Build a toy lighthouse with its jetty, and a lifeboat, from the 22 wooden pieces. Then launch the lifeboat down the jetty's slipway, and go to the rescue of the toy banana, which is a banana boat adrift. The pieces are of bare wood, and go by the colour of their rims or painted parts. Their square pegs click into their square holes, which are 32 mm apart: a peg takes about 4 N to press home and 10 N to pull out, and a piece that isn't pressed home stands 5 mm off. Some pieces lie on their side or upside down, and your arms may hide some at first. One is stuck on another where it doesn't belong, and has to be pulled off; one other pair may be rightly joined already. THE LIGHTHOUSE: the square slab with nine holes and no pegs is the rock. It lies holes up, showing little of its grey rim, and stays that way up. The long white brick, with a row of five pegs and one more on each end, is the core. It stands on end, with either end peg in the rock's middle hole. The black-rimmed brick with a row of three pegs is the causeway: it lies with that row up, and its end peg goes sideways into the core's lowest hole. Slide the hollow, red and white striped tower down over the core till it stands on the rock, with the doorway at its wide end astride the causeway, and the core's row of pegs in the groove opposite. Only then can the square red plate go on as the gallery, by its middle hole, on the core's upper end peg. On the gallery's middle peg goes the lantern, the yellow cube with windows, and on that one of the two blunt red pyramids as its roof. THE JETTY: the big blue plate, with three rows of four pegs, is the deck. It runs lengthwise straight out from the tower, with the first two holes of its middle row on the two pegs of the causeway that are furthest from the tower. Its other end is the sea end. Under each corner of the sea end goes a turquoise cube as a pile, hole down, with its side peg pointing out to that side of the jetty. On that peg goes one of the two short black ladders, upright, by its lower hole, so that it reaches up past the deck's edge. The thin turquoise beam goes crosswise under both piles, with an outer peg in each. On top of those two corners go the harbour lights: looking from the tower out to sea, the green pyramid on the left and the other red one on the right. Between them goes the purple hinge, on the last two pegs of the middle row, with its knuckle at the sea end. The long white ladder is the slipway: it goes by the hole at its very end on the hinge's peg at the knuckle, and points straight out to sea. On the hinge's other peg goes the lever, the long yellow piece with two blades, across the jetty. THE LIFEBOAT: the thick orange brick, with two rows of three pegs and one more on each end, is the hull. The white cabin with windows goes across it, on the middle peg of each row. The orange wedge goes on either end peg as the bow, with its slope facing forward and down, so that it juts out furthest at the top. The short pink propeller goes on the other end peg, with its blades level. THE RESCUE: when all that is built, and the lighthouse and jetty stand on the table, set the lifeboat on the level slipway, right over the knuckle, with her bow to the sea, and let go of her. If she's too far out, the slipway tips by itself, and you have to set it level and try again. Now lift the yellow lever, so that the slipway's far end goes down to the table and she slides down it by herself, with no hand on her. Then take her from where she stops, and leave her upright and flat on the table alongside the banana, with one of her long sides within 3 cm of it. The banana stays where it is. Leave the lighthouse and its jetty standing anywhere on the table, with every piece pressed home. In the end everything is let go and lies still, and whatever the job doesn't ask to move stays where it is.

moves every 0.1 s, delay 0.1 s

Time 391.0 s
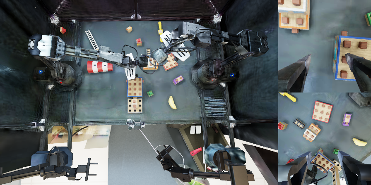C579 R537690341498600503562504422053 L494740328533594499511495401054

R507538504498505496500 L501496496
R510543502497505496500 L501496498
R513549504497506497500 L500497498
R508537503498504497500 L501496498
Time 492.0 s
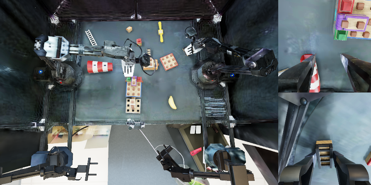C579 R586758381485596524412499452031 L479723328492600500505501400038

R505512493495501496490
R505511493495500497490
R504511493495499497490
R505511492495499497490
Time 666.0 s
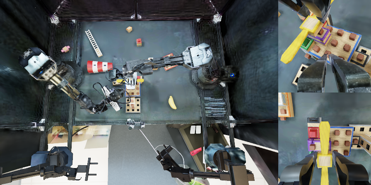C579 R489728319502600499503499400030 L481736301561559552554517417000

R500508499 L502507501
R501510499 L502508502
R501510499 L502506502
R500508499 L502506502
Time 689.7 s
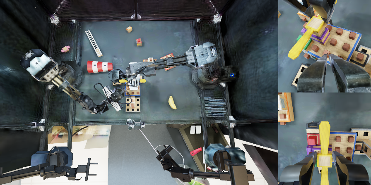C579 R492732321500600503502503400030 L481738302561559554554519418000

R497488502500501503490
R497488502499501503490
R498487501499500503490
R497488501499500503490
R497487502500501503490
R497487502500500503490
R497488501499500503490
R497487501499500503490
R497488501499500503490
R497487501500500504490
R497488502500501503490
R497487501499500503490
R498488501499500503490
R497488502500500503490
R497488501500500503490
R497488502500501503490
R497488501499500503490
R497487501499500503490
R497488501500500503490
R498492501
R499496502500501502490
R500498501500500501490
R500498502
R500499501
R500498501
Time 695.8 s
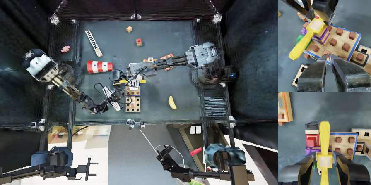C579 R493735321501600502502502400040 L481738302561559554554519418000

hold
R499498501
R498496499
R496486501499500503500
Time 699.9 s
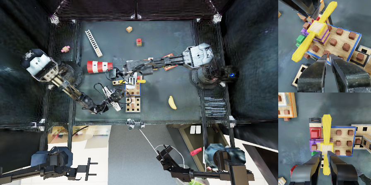C579 R489728322502600503502503400010 L481738302561559554554519418000

R498487499499499504500
R498488499500499503500
R498488501500500503500
R498490500
R497488499499500504500
R498488500499499503500
R498488500500499503500
R498488499500499503500
R498489500499500503500
R498488499499499503500
R498488500500499503500
R498488500500499503500
R498488500499500503500
R498488500499500503500
R498489500500500503500
R498488500500499503500
R498489500500499503500
R498489499499499503500
R498488500499500503500
R498488499500499503500
R498489499500499503500
R498487500499500504500
R497489500499500503500
R498489499500499503500
R498488500500499503500
R498489500
R498488500499500503500
R498488499499499503500
R498489500500500503500
R498488500500500503500
R498490500
R498489500500499503500
R498489500499499503500
R497489499499499504500
R503481497500499503500
R508472495501499503500
R521468494503499505500
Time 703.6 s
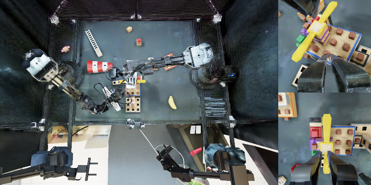C579 R490725322501600503502503400010 L481738302561559554554519418000

R531469491504498506500
R534474490504498506500
R537481488505496508490 L501494505497495500520
R539489489507495510490 L502488509494489501520
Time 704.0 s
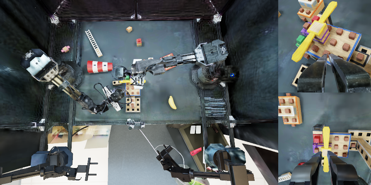C579 R500717320495600508502508400001 L481738302560559554554519418005

R532492490507495509500 L503485511494488501515
R525499485507492511500 L504482511492486501500
R522508483508490513500 L503481509490485501500
R516511476507487516500 L503478511489482502500
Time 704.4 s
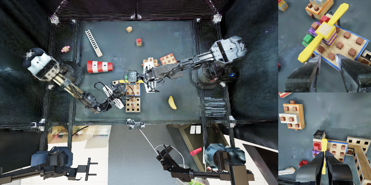C579 R510717317482597516508517402000 L482734305549565558567515427020

R511513471506485516500 L503477510488482502500
R506516469504484515500 L502477508487483503500
R503517468503484515500 L502477507486484503500
R497520466502485513500 L502477504486486503500
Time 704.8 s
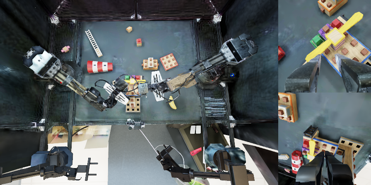C579 R513722307462591516520525405000 L483729308533575557580510441020

R493522465501485510500 L501479502487487502500
R491523469501487507500 L501481501489490501500
R486523470500489506500 L501486499489492502500
R483525469500490505500 L502489498488492503500
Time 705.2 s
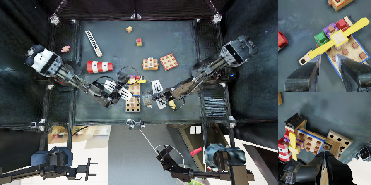C579 R509728295450586509531528409000 L483724309523583551587506451020

R483525470500491504500 L503491499489492503500
R481525469499491504500 L503496499489492503500
R480525469498492504500 L504500496488492503500
R480523469498492504500 L504503497488493503500
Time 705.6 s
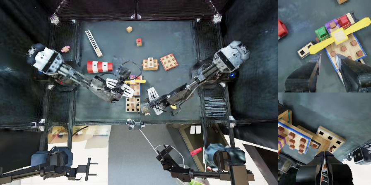C579 R503738286446584504538528412000 L483723308515590541591503460020

R481528476498494503500 L507506496486491503500
R482532484498496502500 L509510494484489503500
R488524490499498502500 L507509495488492502500
R490517494 L509510495488491501500
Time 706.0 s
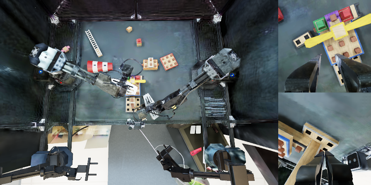C579 R498749281445583500542528414000 L485726306507596528595502469020

R491517496 L510513491486490501500
R494512497 L513516491484488501500
R495504499 L514516493483487502500
R496499498 L516514494483486501500
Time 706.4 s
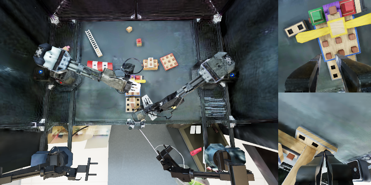C579 R497753280444583500542529414000 L488731304502599512598500482020

R496498498 L516513494482485501500
R497498498 L515512493485488500500
R497499499 L512513495488490500500
R496498498 L509511495491492500500
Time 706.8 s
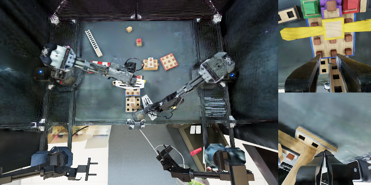C579 R497753280444583500542529414000 L493736303500600496600500496020

R496498498 L507507496493494500500
R497499499 L503507497496497501500
R497497498 L502507499
R497498498 L502507499
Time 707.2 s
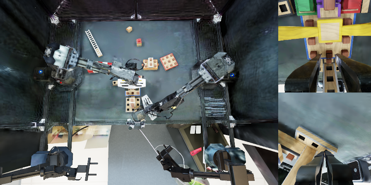C579 R497753280444583500542529414000 L494738302500600491600500500020

R497497498 L501508500
R496497498 L499510500499500500500
R497498498 L499507501
R497499499 L499505500
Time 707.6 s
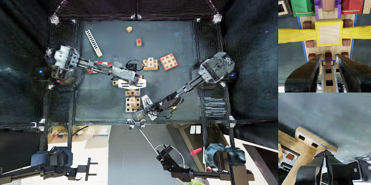C579 R497753280444583500542529414000 L494741302500600491600500501020

R496497498
R497498498
R497497498
R497497499
R497498498
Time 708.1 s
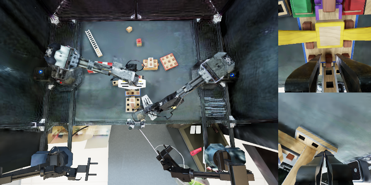C579 R497753280444583500542529414000 L494742302500600490600500501020

R497497498
R497497499
R497498498
R498498498
R497498498
R497498498
R497498498
R497497499
R497497498
R497497498
R497498497
R497498499
R497497498
R497498499
R497498498
R497498499
R497499499
R498499499
R498499499
R498499499
R497498498
R497498498
R497498498
R497498499
R498498498
R498499499
R498497498
R498499500
R499499499
R498499499
R498499499
R498497498
R498498499
R498498499
R497498492499498500500 L502501496
R496499486498496501500 L505502491
R497502488498497501500 L503507493501501500500
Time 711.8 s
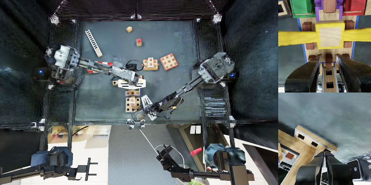C579 R496753279444583499543528414000 L495742302500599490600500501020

R500506494 L501511495
R502510497500500499500 L501509496
R504514498 L500507496
R506514500501500498500 L498508497
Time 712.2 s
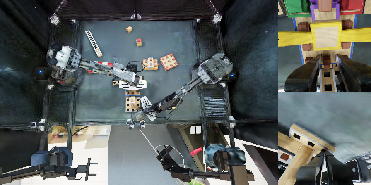C579 R496755278444583498543527414000 L495744301501600491600499500020

R506514502501500497500 L498507497
R508515502502500496500 L498508497
R509517503502500496500 L498509497
R510518502502500495500 L496514497500501502500
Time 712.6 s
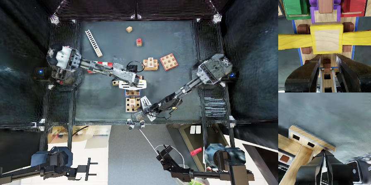C579 R495755278444583498543527414000 L495745301501600491600499500020

R509517504502500496500 L495517497500501503500
R510517502502500496500 L494517497501501504500
R511518503503500496500 L493518498501501504500
R509517503502500496500 L491520499502501505500
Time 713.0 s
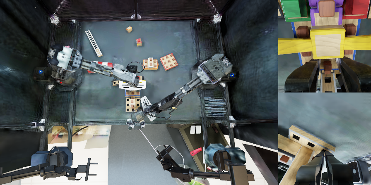C579 R495755278444583498543527414000 L495747301501600490600499500020

R510518504502500496500 L491521499502501505500
R510518504502500495500 L491519498502501505500
R510518502502500496500 L491518500502501505500
R510518503502500495500 L492517500501501505500
R510517503502500496500 L491517499501501505500
R510518503502500496500 L491518500502501505500
R509517503502500496500 L491518499502501505500
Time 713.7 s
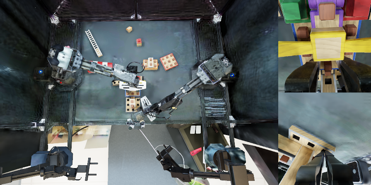C579 R495755278444583498543527414000 L495747301500600491600500500020

R508516503502500496500 L491517499501501505500
R510517503502500496500 L492517500501501505500
R509516502502500496500 L493514499501501504500
R509516502502499496500 L494511497501500503500
R508514503502500496500 L495510496
R508515502502500496500 L495508498500501503500
R507513501501500497500 L497506497500501502500
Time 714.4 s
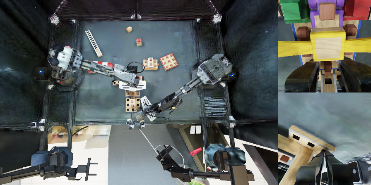C579 R495755278444583498543527414000 L495747301500600491600500500020

R508512500501499497500 L498504497500500501500
R508512501502499497500 L498503495
R508514501502499497500 L498503496
R507512501501499497500 L497504497
R507512500502499497500 L497505497
R508513501502499497500 L498503496
R507512500502499497500 L497504496
R507512501501499497500 L497504496
R507513501502500497500 L497505496
R507512501501500497500 L497505496
R507513501502499497500 L497505496
R507512501502500497500 L498503496
R507512501501500497500 L497504496
R507512501501500497500 L498503497
R506512500 L497503497
R507512501502500497500 L498504497
R507512500501500497500 L498503496
R507512501502500497500 L498503496
R507512501501499497500 L498503496
R507512501501500497500 L498504497
R507512501501500497500 L498503496
R507512501502500497500 L498503497
R508513502502500497500 L498503496
R507512500501500497500 L498504498
R507513501501500497500 L497504496
R506509500 L500495497499501500500
R505506499500500498500 L502485497500500498500
R504499497500499499500 L502482497
R503492497500498500500 L505478497
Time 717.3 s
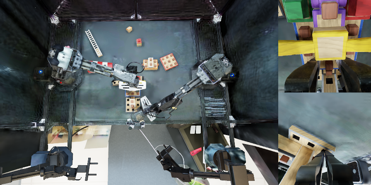C579 R495755278444583497543527414000 L494747301499600491600501500020

R503488496 L505472499500500497500
R504486497 L504469499500500497500
R505482495 L503462497499501496500
R505480495 L503458495498502496500
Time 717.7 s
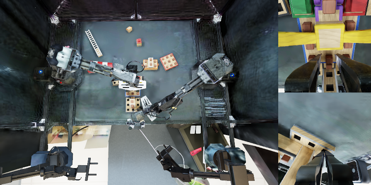C579 R496754278445584498543526414000 L494741301498600492600502500020

R513478495 L490461489496507494500
R519476495498499501500 L479467482492512492500
R517482496 L481477484493511493500
R521481503 L480483486494511494500
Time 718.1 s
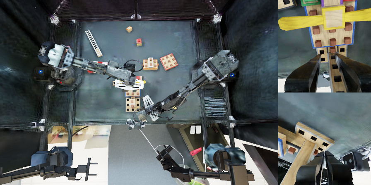C579 R500747278444583497543525414000 L489731296503599485599496491020

R527478512 L475489486494512494500
R526476514500500501500 L476488487493511493500
R526478518500500501514 L476490486493511492534
R527481523499501501506 L475491485493511492534
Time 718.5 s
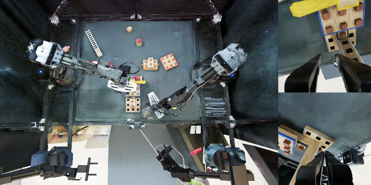C579 R507740283444583497542525413002 L480728291506597478597489479033

R525480526 L475492486493511492521
R524483531498502502500 L476495486493511491500
R523485534497503503500 L478496485493512491500
R521487533497503503500 L481498485494511491500
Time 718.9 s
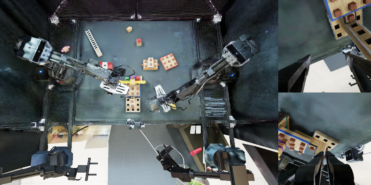C579 R515734293442581496540524411003 L471727286511595469592478467054

R511488534495503506500 L484500483494511490500
R504492538493504509500 L487501481494511489500
R499493534493504509500 L491502483494509490500
R493497534492504510500 L494502481494509489500
